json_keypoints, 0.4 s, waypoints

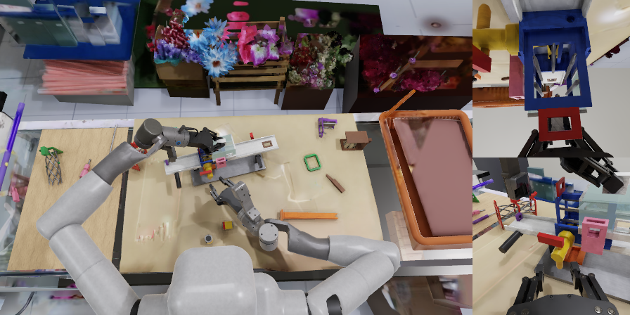R 392 20 106, 76 61 -21, 62 -79 -7, 36. L 512 1 180, 17 -77 -61, 98 22 0, 14. Camera 41 -40 1125, 40 -1 -92, -3 -100 -1
{"right": {"points": [300.3, -54.1, 131.4, 374.4, 41.5, 108.2, 408.7, -2.2, 104.3]}, "left": {"points": [490.9, 94.3, 253.2, 528.5, 5.1, 180.3, 495.3, -2.4, 180.3]}}

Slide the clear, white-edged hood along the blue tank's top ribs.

{"right": {"points": [300.2, -54.0, 131.4, 374.4, 41.6, 108.2, 408.7, -2.3, 104.3]}, "left": {"points": [489.8, 100.3, 253.4, 520.5, 9.6, 180.4, 501.0, 5.2, 180.3]}}
